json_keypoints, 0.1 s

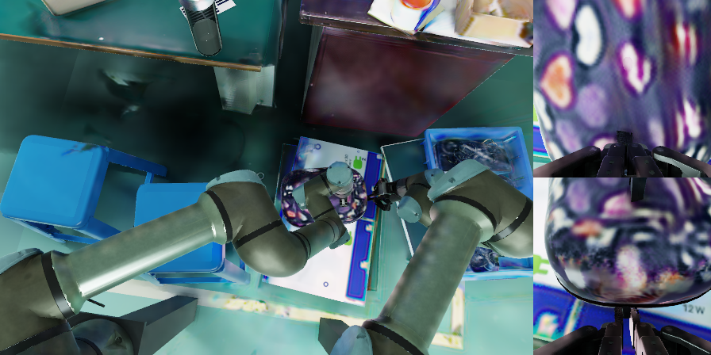R 538 -387 187, -7 40 -91, 99 16 -1, 10. L 528 -264 240, 4 -25 -97, 99 15 0, 1. Camera 230 1 1530, 24 3 -97, 14 -99 1
{"right": {"points": [546.9, -435.0, 296.9, 523.8, -389.1, 187.5, 553.0, -384.4, 187.3]}, "left": {"points": [523.5, -233.4, 356.1, 538.6, -262.3, 240.2, 518.0, -265.5, 240.2]}}

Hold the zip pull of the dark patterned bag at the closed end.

{"right": {"points": [539.8, -436.7, 297.2, 521.4, -390.1, 187.7, 541.2, -386.9, 187.6]}, "left": {"points": [523.7, -233.7, 356.3, 538.3, -262.6, 240.3, 518.5, -265.6, 240.3]}}
